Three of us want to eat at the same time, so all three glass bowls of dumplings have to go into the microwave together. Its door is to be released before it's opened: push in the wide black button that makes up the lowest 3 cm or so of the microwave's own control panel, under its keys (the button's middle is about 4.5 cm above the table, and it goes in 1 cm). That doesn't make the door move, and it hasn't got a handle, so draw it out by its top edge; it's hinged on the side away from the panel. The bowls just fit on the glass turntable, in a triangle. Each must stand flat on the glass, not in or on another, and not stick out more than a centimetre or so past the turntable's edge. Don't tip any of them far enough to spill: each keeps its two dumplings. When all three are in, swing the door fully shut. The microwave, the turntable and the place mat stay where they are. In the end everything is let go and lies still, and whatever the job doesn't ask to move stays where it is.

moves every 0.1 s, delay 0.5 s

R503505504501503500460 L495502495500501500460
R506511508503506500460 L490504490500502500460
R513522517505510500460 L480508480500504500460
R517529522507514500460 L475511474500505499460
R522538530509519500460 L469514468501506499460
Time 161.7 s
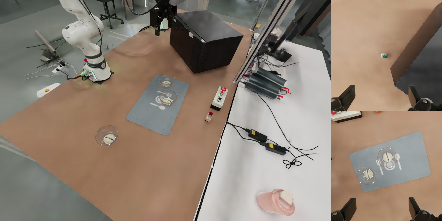C553 R501578417502600502440503420087e394527468 L627572635500600494450495414087e525529695

R525543533510523500460 L467515467501506499460
R526547535511524500460 L467514468501507500460
R527547536511524500463 L467514468500507499467
R527546536511524500472 L468514467500506499477
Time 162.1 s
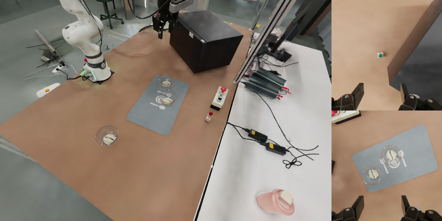C553 R504585422502600508431507428061e395527467 L621574629499600495446495416058e523528695

R527546536511524500482 L467515466501506499487
R527547537512525500491 L467514467501507500500
R527547535512525500500 L468514467501507499500
R527546536511524500500 L469514467500506499500
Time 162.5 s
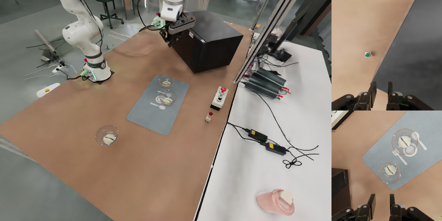C553 R514603436506597522411515458023e399528466 L607580614499600496437496422017e518527695

R528546536510524500500 L468515466501506499500
R528546536511524500500 L469515466501507500500
R528547535511525500500 L469514465501507500500
R528546535511525500500 L469513465500506499500
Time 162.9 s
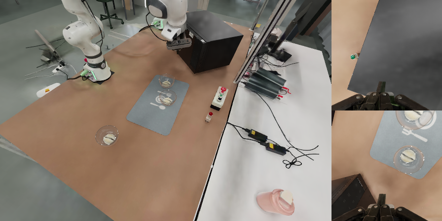C553 R525623452516592535402518496000e405529466 L592586600499600497429497430000e516527693

R528546536511524499500 L468514466500506499500
R528545535510523499500 L468517466501507499500
R528546531510522499500 L471518467501507500500
R526541526507515499500 L471520466501506500500
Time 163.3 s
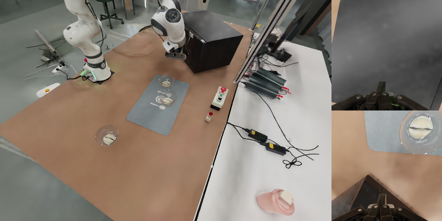C553 R536643467529586542407514535000e414533465 L578593585499600498422498438000e516528689

R523537521505510499500 L471520467500506499500
R518528513503506500500 L472521469500506499500
R514524511501504499500 L474522471500505499500
R509516507 L481519477501504500500
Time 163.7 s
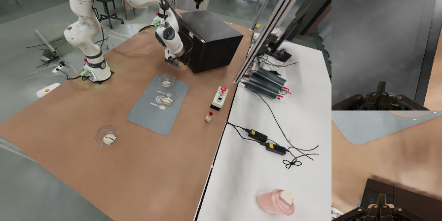C553 R547663482543580542426505567000e428541465 L563599571499600499416499446000e517530682

R507510504 L485516480501503500500
R504503501 L491508488
L494505492500501499500
L498501497
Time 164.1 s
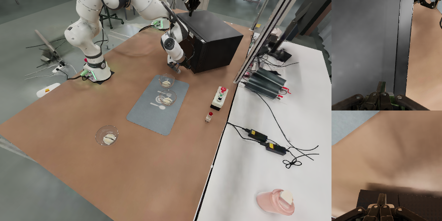C553 R555678490549577541436500577000e441552464 L550608557499600500411499455000e520533674

hold
hold
hold
hold
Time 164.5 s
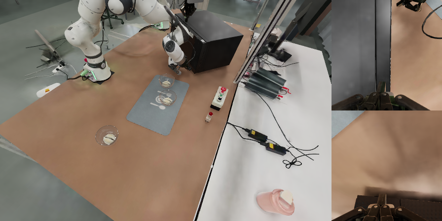C553 R557682492550577541437500578000e444556463 L544615550499600501409499458000e521537667

hold
hold
R503501500 L500502500
R505502501 L501504500
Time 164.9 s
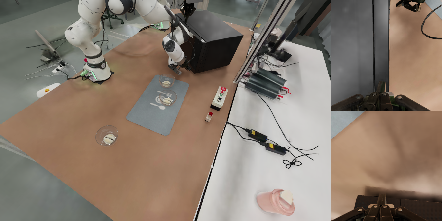C553 R557682492550577541437500578000e444556463 L544615550500600500409500459000e521537667

R507504502 L501506499
R506504502 L501505500
R507503502 L501505500
R506503501 L501505500
R507503501 L501505500
R506504502 L501505500
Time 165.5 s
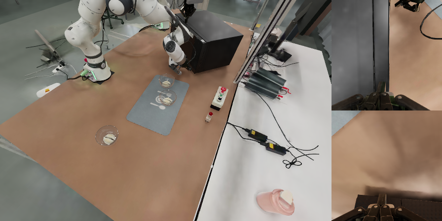C553 R559683492550576541437500578000e445557464 L544616549500600501409500459000e521537667

R506503502 L501504501
R505502502 L501503501
R506500501 L501502500
R507499503 L501502500
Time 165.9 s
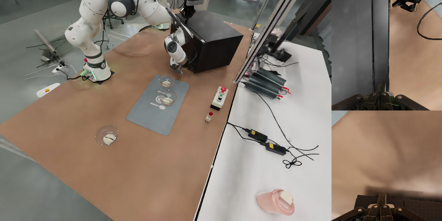C553 R561684493550576540437500578000e447559464 L544618549500600500409500459000e522537666

R508500504 L501502500
R508500503 L500503501
R507500503 L500502501
R509499504 L500502501
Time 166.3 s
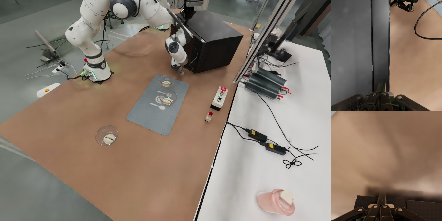C553 R563685494550577540437500578000e448561465 L544619549500600500409500459000e522538666

R500500500 L500500500
R500500500500500500500
hold
hold
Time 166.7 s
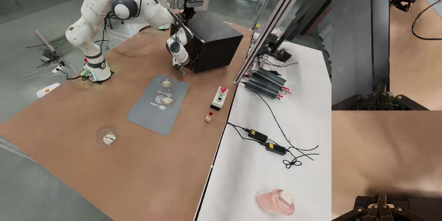C553 R566685495550577540437500578000e449562466 L544620549500600501409500459000e522538666

hold
R497499499 L500502500
R494499498 L500504500
R492498497 L500506501
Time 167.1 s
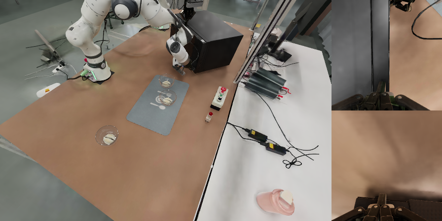C553 R566686495550577540437500578000e449562467 L544620549500600500409500459000e522538666

R492498497 L501506501
R500500500 L500500500
R500500500
hold
hold
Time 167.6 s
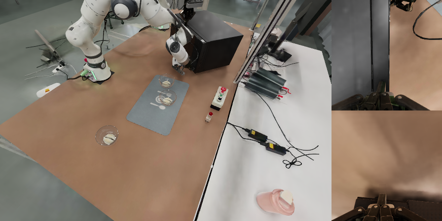C553 R564686494549577540437500578000e449562467 L544621549500600500409500459000e522538666

hold
hold
R494496495500500500532 L500502500
R489494490500500500532 L501504501
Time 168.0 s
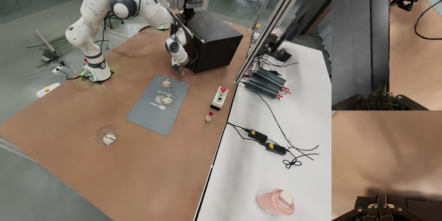C553 R564685494549577540437500578000e448561466 L544621549500600500409500459000e522538666

R478486481500500500529 L501506501
R470481477501500499520 L501508501
R461467478502500495511 L498508500500501500500
R457457482503500491500 L496508499500503500500
R452453484504500489500 L491508497500506500500
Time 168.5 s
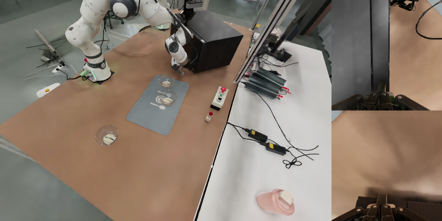C553 R562685492549577539437501578007e447559465 L544621549500600500409500459000e522538666

R450455483504500488500 L487508495500507501500
R447462482505500487500 L481508494500509501500
R445465481505500486500 L478508494501511501500
R441476479505500486500 L473508494501514500500
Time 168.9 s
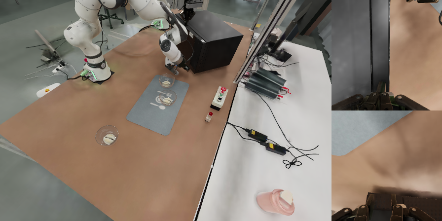C553 R550674483553575540438502578032e435548462 L544621549500600500409500460000e522538666

R440484478505501485500 L470508494501516500500
R450505483504501487500 L466508496500517500500
R460519485503501489500 L465508498500517501500
R476527490502500493500 L465508501500518501500
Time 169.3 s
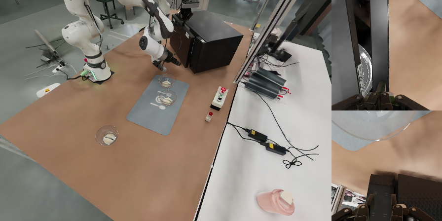C553 R529656475566561544439509579032e412532465 L538621547500600500404500471000e521538665

R484525492502500495500 L465508502500518500500
R491517496501500497500 L465508505500518500500
R495511498 L465508507500518500500
R498503498 L466508511500518501500
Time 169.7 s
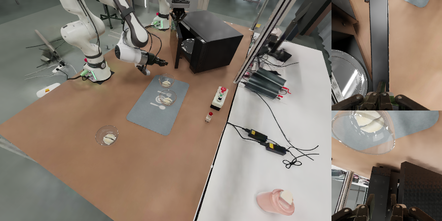C553 R506653467576545546443515580032e397527470 L525621545500600500400500495000e518538664

L466508513500518501500
L466508516501518501500
L467508518501518501500
L469508520501517501500
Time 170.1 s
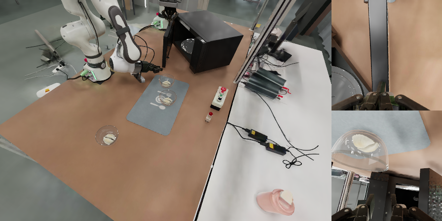C553 R499663464579540547444517581032e403530461 L510621546500600500402500522000e515537666

L470508522500517501500
L472508525500518501500
L473508527500518501500
L475508528500518501500
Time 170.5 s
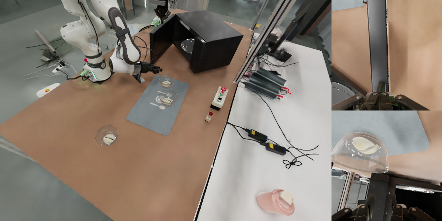C553 R499663464579539547444517581032e403530460 L496621551501600500412500548000e511534670

L477508530501518501500
L480507531501517501500
L482507531501516501500
L486507528500514500500
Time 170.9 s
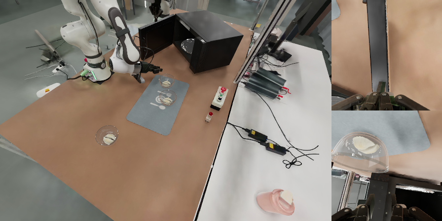C553 R499663464579539547444517581032e403530460 L484621559501600500428500570000e506530677

L489507525500512500500
L493507520501509501500
L495507517501508501500
L497507512501506501500
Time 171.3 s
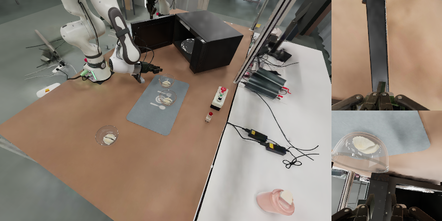C553 R499663464579539547444517581032e403530460 L475621571500600500449500586000e500527687

L498507511501503500500
L499507507
L500507504
L500507503
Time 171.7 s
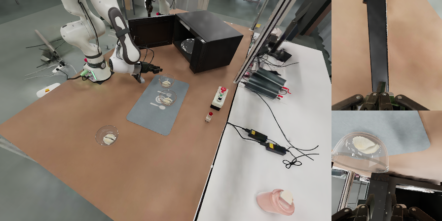C553 R499663464579539547444517581032e403530460 L470621579500600500464500593000e495526695

L500507503
L500507503
L500507503
L500507503
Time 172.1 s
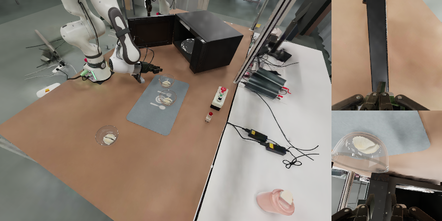C553 R499663464579539547444517581032e404530460 L470621582500600500468500595000e493526698

L500507503
R504505502 L500507503
R507511504 L500507503
R513521507 L500507503
R517527508 L500507503
R515525506 L500507503
R510522504 L500507503
R504514501 L500507503
R503511501 L500507503
R502504500 L500507503
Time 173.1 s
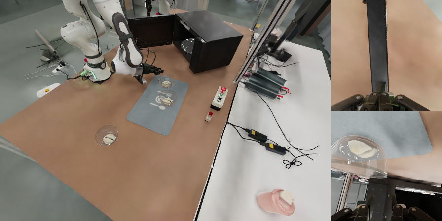C553 R502668466579539547444517581032e409533456 L470621582500600500468500595000e493526698

L500507503
L500507503
L500507503
L500507503
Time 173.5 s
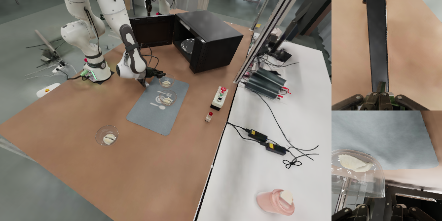C553 R506677468579539547444517581032e417538449 L470621582500600500468500595000e493526698

L500507503
L500507503
L500507503
L500507503
R500500500500500499468 L500507503
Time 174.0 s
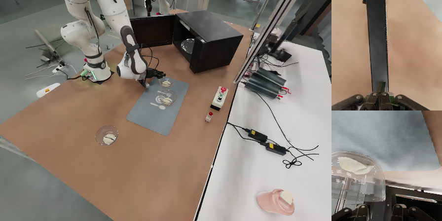C553 R506677468579539547444517581032e418539448 L470621582500600500468500595000e493526698

R500500500500500499468 L500507503
R500501500501500500471 L500507503
R500501499500500500481 L500507503
R501500499500500500490 L500507503
R501500499500500500495 L500507503
R501494499500500500495 L500507503
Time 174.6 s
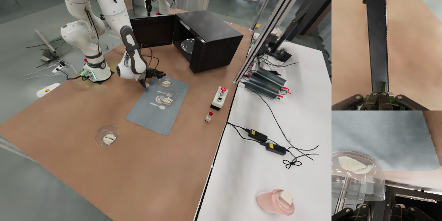C553 R506677468579539547444518581024e418539448 L470621582500600500468500595000e493526698

R500489500500500500495 L500507503
R500477501 L500507503
R499469503 L500507503
R503460508500499500495 L500507503
